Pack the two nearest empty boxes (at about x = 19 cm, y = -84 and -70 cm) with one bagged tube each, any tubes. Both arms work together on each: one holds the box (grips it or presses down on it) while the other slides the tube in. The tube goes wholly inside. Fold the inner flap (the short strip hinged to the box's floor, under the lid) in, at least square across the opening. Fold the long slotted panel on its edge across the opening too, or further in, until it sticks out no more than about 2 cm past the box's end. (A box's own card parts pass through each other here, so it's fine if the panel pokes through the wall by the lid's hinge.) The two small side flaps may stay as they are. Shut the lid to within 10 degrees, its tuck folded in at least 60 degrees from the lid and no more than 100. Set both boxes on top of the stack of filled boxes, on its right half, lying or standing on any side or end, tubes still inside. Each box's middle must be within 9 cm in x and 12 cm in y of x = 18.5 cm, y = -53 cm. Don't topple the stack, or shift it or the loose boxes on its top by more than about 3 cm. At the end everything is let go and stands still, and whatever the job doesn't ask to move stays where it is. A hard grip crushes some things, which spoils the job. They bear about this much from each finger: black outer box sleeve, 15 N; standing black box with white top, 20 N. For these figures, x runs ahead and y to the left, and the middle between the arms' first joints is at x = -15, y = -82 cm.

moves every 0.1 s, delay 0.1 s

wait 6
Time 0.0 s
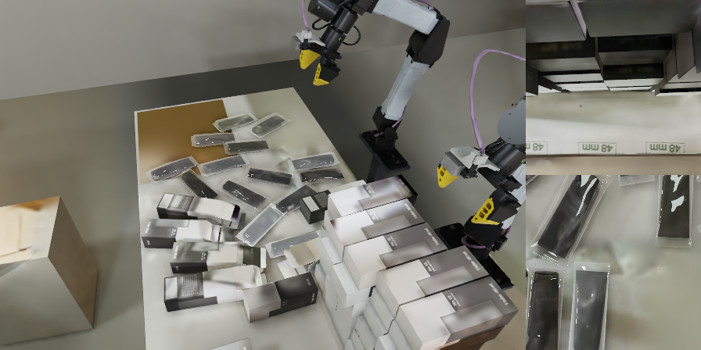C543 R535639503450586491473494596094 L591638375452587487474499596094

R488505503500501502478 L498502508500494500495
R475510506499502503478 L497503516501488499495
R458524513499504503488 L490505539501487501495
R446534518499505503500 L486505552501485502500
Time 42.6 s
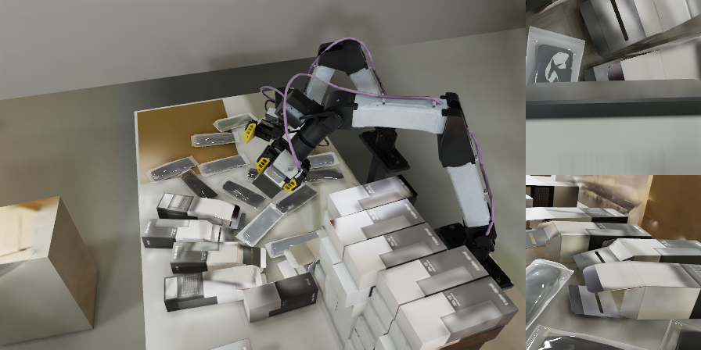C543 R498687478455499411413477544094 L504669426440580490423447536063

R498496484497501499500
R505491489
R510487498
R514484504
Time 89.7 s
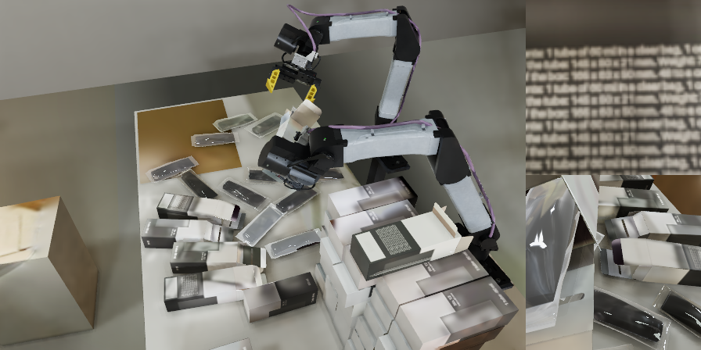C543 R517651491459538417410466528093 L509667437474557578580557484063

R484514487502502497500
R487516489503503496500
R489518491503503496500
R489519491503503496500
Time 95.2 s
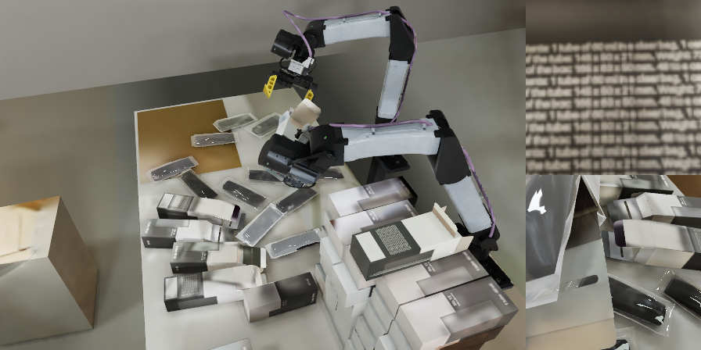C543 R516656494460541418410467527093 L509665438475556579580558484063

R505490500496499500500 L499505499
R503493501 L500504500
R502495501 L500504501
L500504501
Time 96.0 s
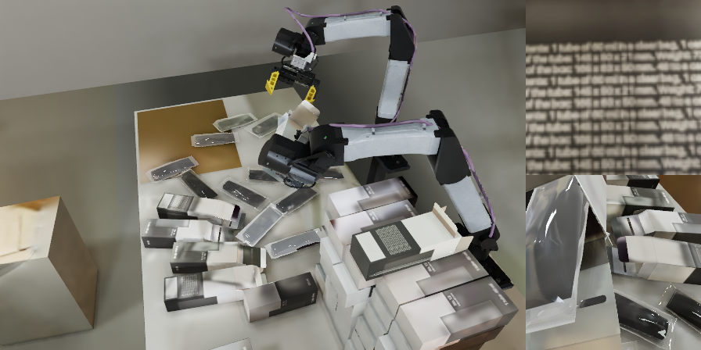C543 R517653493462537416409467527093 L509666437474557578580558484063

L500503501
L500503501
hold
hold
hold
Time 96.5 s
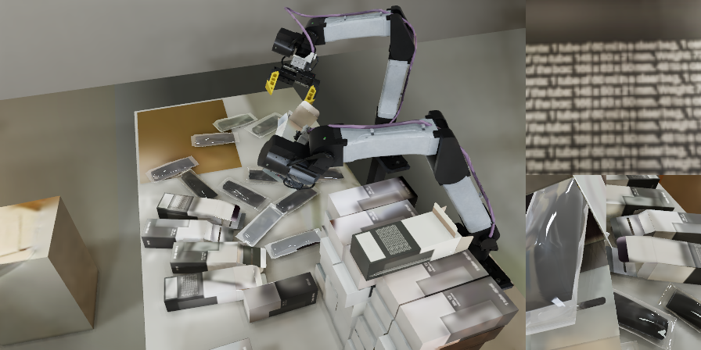C543 R517653494462537416409467527093 L509667437475557578580558484063

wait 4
R493505500494497503500
R486509500488494506500
R481513496488495505500
R480512492491497504500
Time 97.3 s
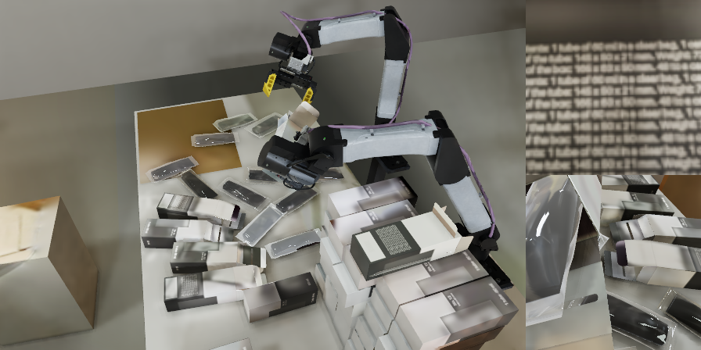C543 R514657494463533413409469527094 L509667437475557578580558484063

R487504487495498505500
R491501483497499503500
R495501481
R496499482
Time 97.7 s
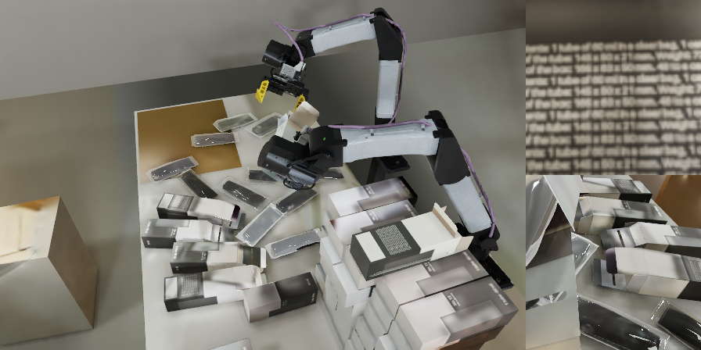C543 R510660492463528411409468527094 L509667437475557578580558484063

R497495484
R498493484501500502500
R499493484
R499495485
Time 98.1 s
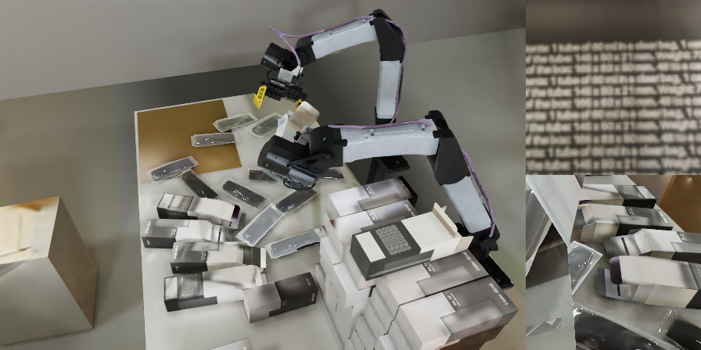C543 R508661487464527411409470527094 L509667437475557578580558484063

R499497486503501501500
R500497486504502500500
R500497485504502501500
R500496486504502501500
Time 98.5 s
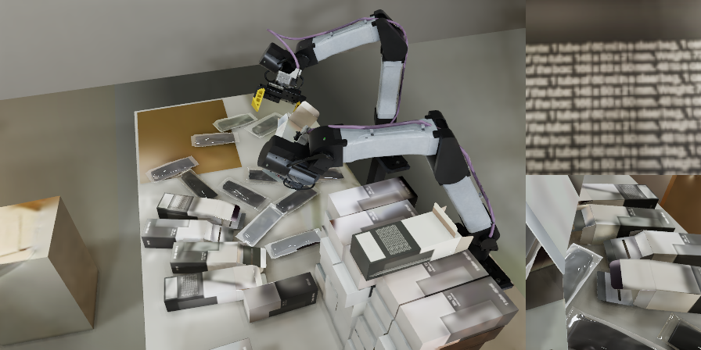C543 R507661484464529411409470527094 L509667437475557578580558484063

R500496486504501501500
R501496486504501501500
R501495489503500502500
R502494493502500503500
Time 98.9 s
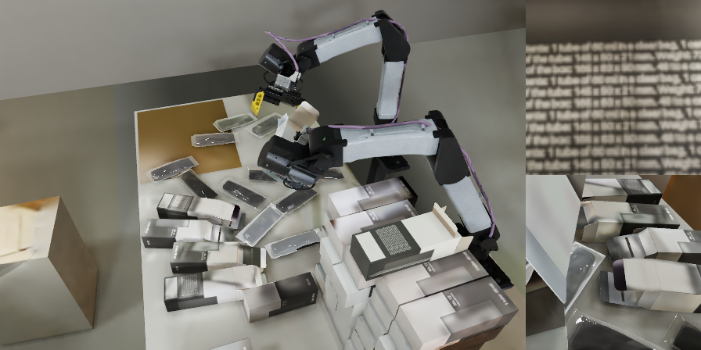C543 R507662480464532412408471527094 L509667437475557578580558484063

R502493496502501503500
R502493497502501503500
R502493496502500503500
R503493496501500503500
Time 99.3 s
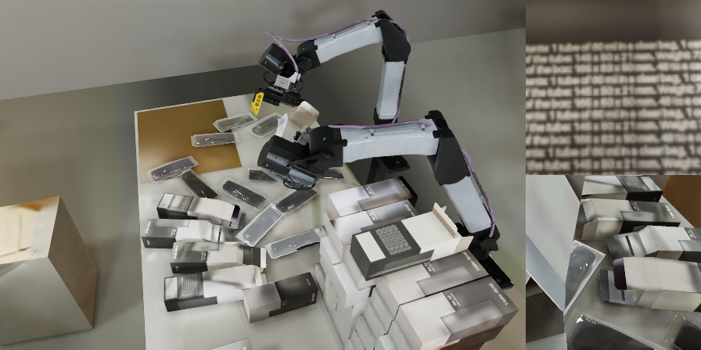C543 R506662480464533413408471527094 L509667437475557578580558484063

R502494496501500503500
R501496498
hold
R500503500
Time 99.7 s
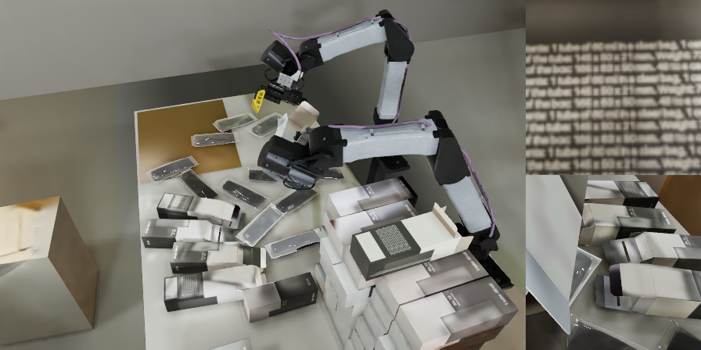C543 R507659478463533413409467526094 L509667437475557578580558484063

R500503500
R500503500
hold
hold
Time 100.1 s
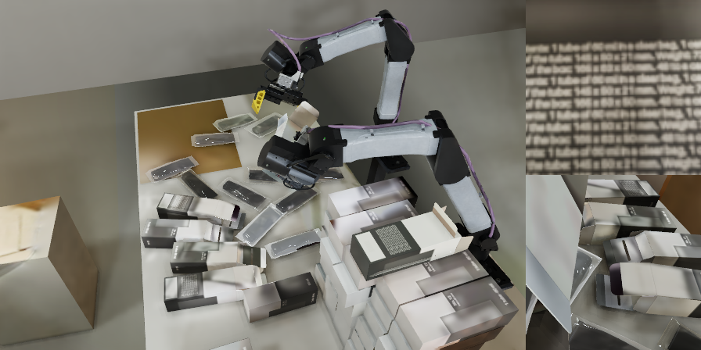C543 R507660478463533413409468527094 L509667437475557578580558484063

R499501498
R497501496501501499500
R496502493
R496502491502501499500
R495502491502501500500
R495502491503501499500
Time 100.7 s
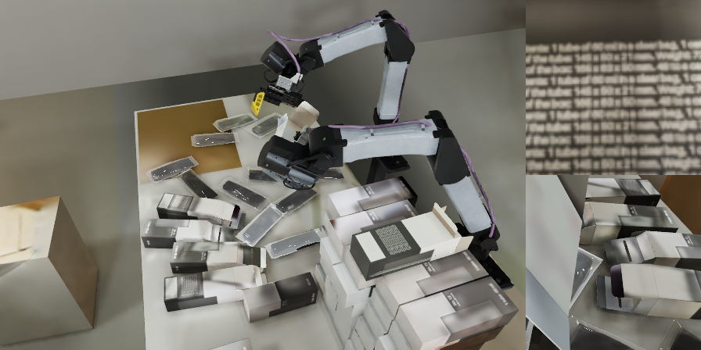C543 R507660476463534414409468526094 L509667437475557578580558484063

R495501492
R494501492
R493500492
R492499492
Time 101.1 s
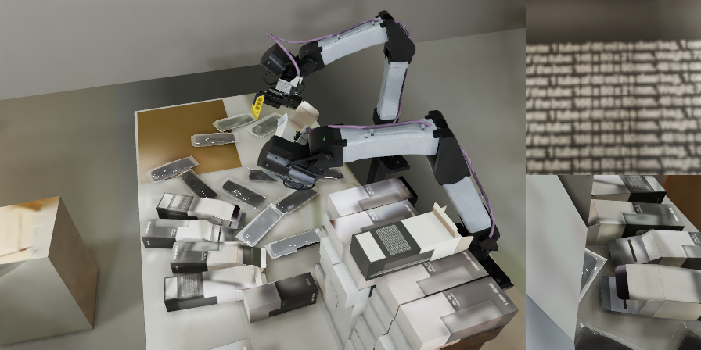C543 R506661473464537414409469526094 L509667437475557578580558484063

R492500492501502501500
R492500492
R492501491
R493502491501501500500
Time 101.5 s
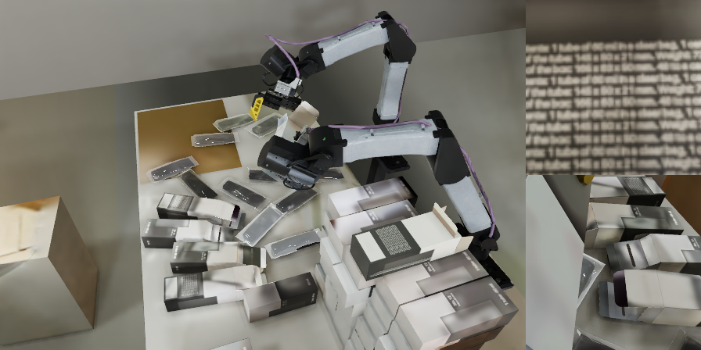C543 R506660470463537415409468526094 L509667437475557578580558484063

R494503494
R494503498
R494503500
R494503501
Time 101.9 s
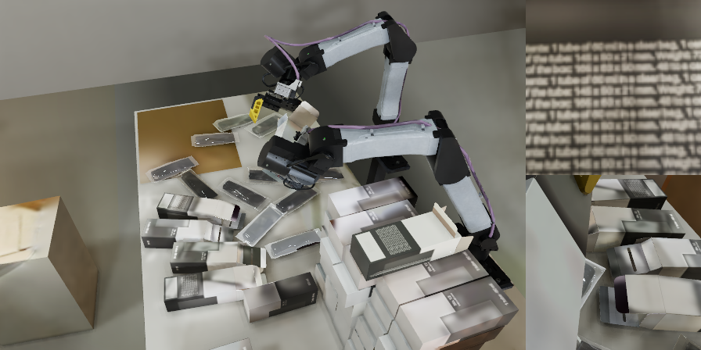C543 R505660468463537415409468526094 L509667437475557578580558484063

R494503501
R494503501
R494503501
R495502501
R496500501 L501498500
R496498501 L501497500
R497498501 L502497501
